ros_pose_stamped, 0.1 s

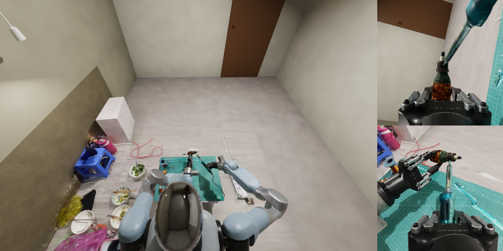R 550 -157 135, 39 57 -72, 60 -75 -28, 29. L 677 -26 125, 98 -12 -17, -19 -18 -96, 37. Camera -53 -36 1360, 67 3 -75, 2 -100 -2
right_pose: {position: {x: 0.5495, y: -0.1567, z: 0.1353}, orientation: {x: -0.891, y: -0.259, z: -0.286, w: 0.238}}
right_gripper: {position: 0.0290}
left_pose: {position: {x: 0.6775, y: -0.0256, z: 0.1251}, orientation: {x: -0.564, y: 0.517, z: -0.523, w: 0.375}}
left_gripper: {position: 0.0366}

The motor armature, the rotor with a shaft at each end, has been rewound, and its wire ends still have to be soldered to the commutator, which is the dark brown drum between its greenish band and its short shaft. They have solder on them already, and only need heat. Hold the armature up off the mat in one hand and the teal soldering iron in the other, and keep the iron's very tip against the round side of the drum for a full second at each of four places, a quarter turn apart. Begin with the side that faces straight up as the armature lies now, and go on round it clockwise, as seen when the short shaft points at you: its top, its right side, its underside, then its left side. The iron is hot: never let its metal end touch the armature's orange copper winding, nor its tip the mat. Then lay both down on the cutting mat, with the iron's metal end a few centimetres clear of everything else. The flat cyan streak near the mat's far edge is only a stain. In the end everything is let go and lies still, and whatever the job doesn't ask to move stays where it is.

right_pose: {position: {x: 0.5383, y: -0.1667, z: 0.1379}, orientation: {x: -0.890, y: -0.270, z: -0.283, w: 0.235}}
right_gripper: {position: 0.0000}
left_pose: {position: {x: 0.6748, y: -0.0243, z: 0.1247}, orientation: {x: -0.556, y: 0.532, z: -0.517, w: 0.376}}
left_gripper: {position: 0.0000}
